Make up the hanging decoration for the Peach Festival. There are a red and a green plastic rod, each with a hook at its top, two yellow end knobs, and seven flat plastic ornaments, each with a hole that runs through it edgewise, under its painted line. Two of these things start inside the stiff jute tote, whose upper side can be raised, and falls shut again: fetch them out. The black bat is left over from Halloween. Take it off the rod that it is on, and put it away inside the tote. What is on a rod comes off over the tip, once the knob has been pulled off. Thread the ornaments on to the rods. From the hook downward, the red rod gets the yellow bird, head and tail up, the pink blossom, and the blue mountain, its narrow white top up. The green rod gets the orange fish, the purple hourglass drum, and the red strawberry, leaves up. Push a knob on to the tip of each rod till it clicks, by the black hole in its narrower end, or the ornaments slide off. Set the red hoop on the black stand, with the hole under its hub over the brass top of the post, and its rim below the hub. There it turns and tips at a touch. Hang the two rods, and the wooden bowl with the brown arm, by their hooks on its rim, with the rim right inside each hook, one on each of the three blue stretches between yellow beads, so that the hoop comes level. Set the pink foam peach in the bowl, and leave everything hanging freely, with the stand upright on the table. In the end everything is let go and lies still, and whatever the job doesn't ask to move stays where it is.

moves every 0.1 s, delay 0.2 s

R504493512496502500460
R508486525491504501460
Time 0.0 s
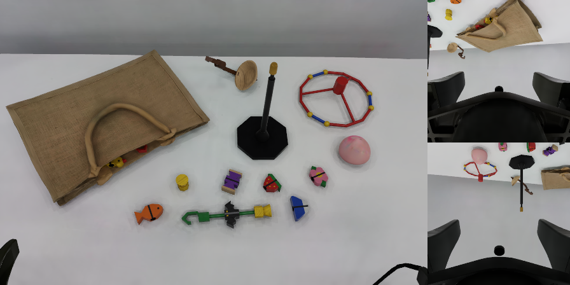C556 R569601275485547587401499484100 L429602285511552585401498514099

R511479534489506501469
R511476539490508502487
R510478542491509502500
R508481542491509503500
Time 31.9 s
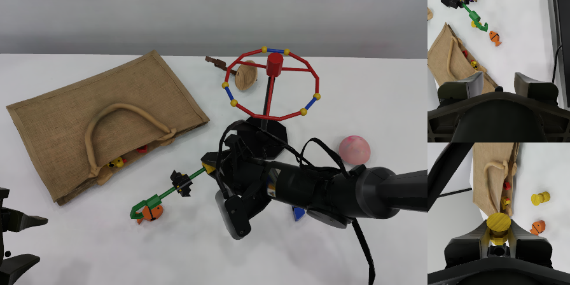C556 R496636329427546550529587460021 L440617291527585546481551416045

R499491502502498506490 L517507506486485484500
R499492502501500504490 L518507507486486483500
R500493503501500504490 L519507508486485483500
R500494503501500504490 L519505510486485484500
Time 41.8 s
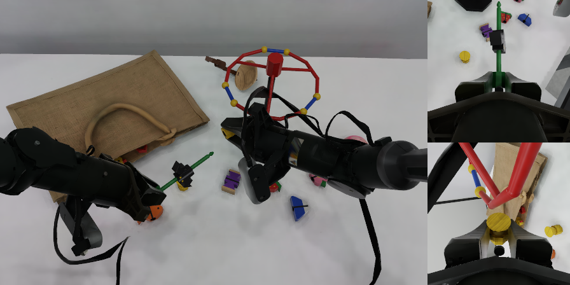C556 R505630343427538556526592471021 L476636315556581518559477422017

R515532469483499497490
R514529471484499498490
R515529470484498498490
R515530468483498497490
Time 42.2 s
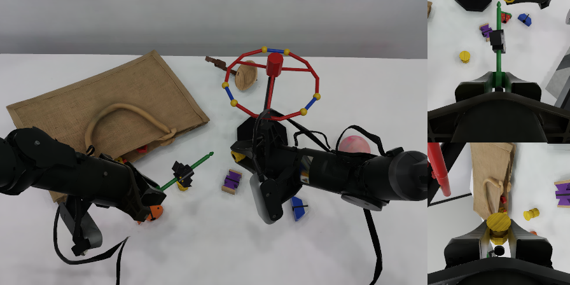C556 R509638334427548549527586456021 L476636315556581518559477422017

R513528470484498498490
R514530468483498498490
R515532466482498498490
R514531468483498498490
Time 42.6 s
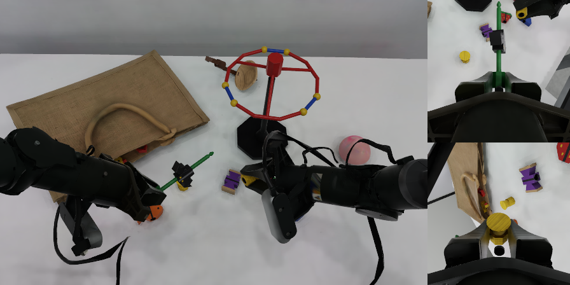C556 R513645327427556540529578445021 L476636315556581518559477422017

R513531466483498498490
R514532465482498498490
R513529467483498499490
R511528468484498499490
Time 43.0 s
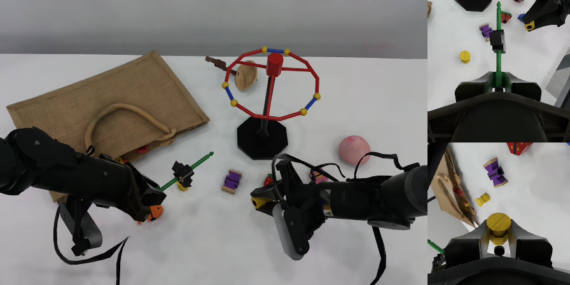C556 R518654318429564529532566432022 L476636315556581518559477422017

R509525471486498499490
R508523474487499499490
R507520477489499500490
R504513482492499501490
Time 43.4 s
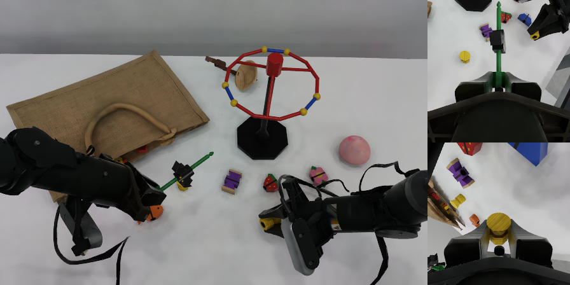C556 R522662311430569518534555424022 L476636315556581518559477422017

R502512485495499501490
R500513488496499501490
R500514490497499500490
R500513492
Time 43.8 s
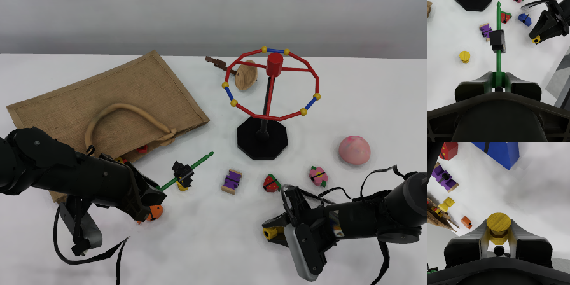C556 R523665308429570514534550420022 L476636315556581518559477422017

R500512492
R500512492
R500511493
R500508493
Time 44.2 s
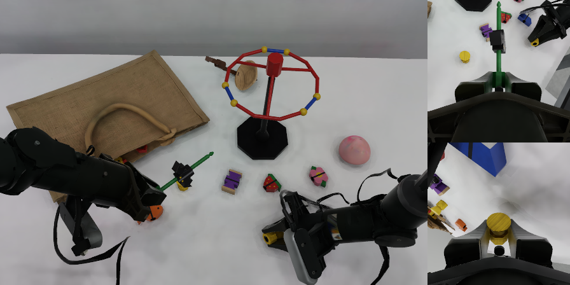C556 R523669307430570513535549420022 L476636315556581518559477422017

R500505494
R500503494
R500503494
R500503494
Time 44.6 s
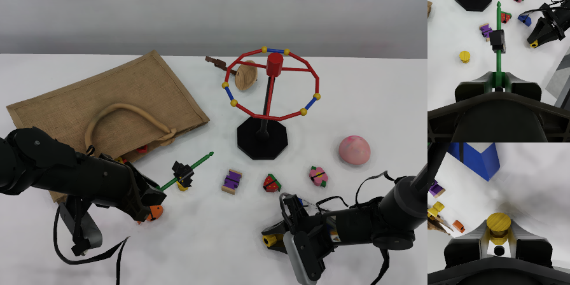C556 R523671306430570512535549420022 L476636315556581518559477422017

R499503494
R499502496
R500501497
R500501497
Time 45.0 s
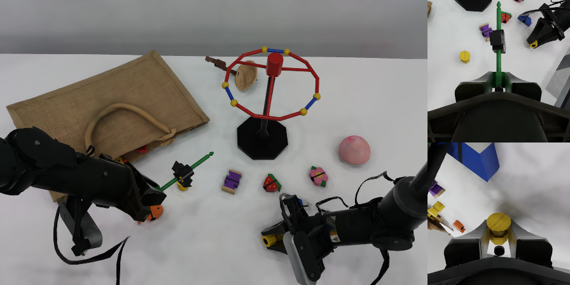C556 R523671306429570513534549420022 L476636315556581518559477422017

R500501497
R500501498
hold
R500500499499500500516
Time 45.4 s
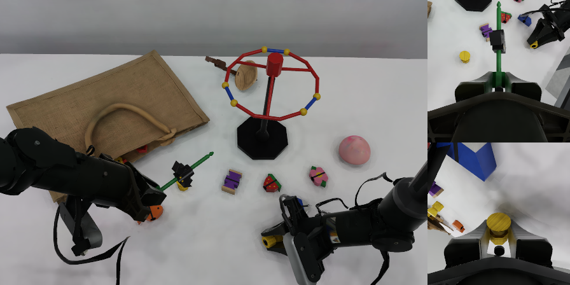C556 R523671306429570512534549420022 L476636315556581518559477422017

R500500499499500500516
R500500500499499500513
hold
hold
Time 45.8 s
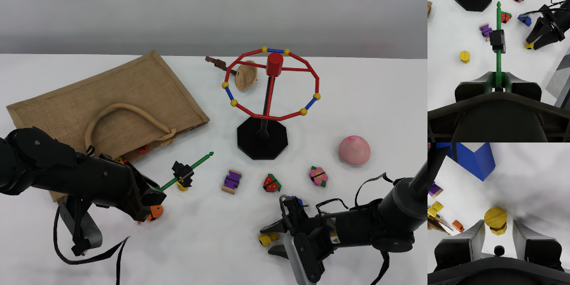C556 R523671306429570512534549420034 L476636315556581518559477422017

hold
hold
hold
hold
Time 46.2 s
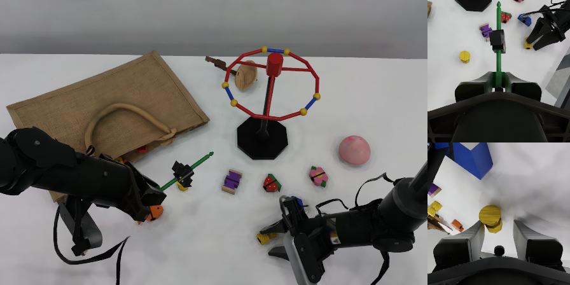C556 R523671305429570511534548419036 L476636315556581518559477422017

hold
hold
R501485501502501500540 L495510500501499499490
R503470501504501501540 L490521500502498497490
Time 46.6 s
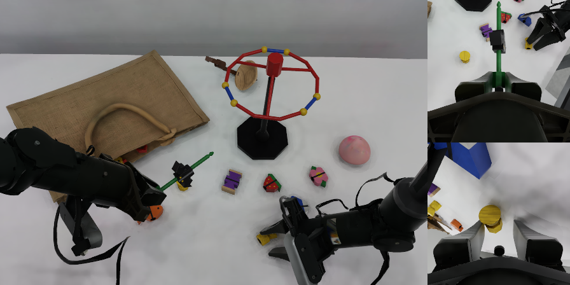C556 R523671305429570511534547419036 L476636315556581518559477422017

R503467500504500501526 L490523501503498497490
R492468501508500502508 L490523503503497497490
R480469502512500503500 L489523505504496497490
R476472503513500504500 L490521503503497498490
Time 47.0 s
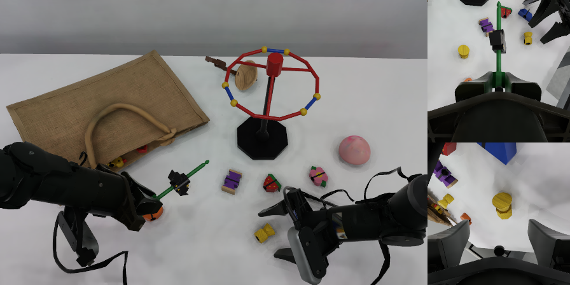C556 R523663307428568515534552422075 L473642314558579519558476422017

R471472506516500504500 L493514503503497499490
R468473508518500504500 L496507504
R471475508516500503500 L498503503
R469477510517500502500 L498502502
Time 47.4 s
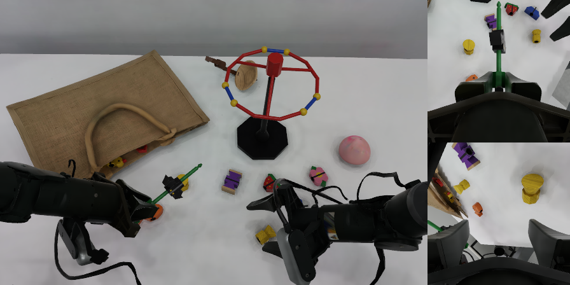C556 R516655308427564523533563429076 L471647315560577522559477423017

R465476513519500502500 L498503501
R469479513518500502500 L498503501
R467480515518500501500 L499502500
R466482516518500500500 L499501500
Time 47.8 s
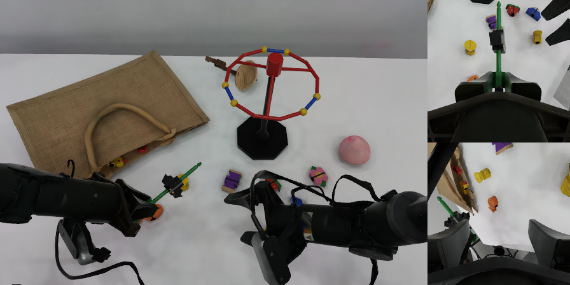C556 R507650309426560531533573440076 L471647315560577523559477423017

R467484516517500499500
R472488514514500499500
R477491512511500500500
R480492510508500500500
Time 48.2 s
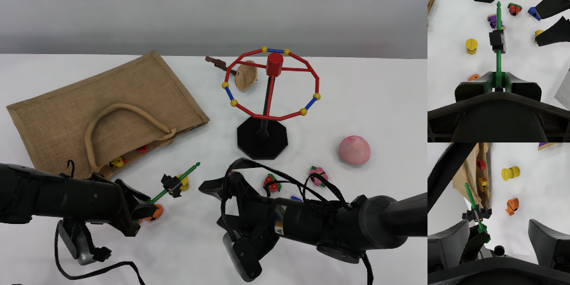C556 R496644314426552541535583458076 L470648315559577524560477424017

R483493508507500500500
R486494506506500500500
R488495505505500500500
R489495505505500500500
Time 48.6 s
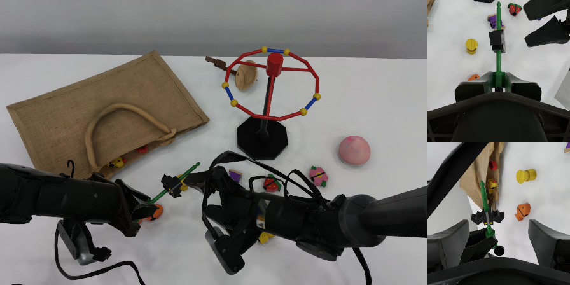C556 R490643317426549545536586465076 L470648315559577524560477424017

R489494505505500501500
R489494505504500501500
R490494504504500501500
R492495503503501501500
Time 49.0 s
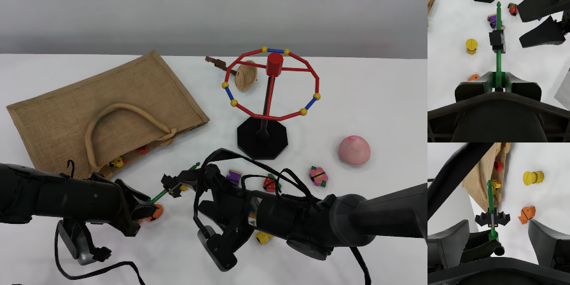C556 R488642319426548547537588469076 L470648315559577524560477424017

R495497501
R496497501
R497497501
R497497501
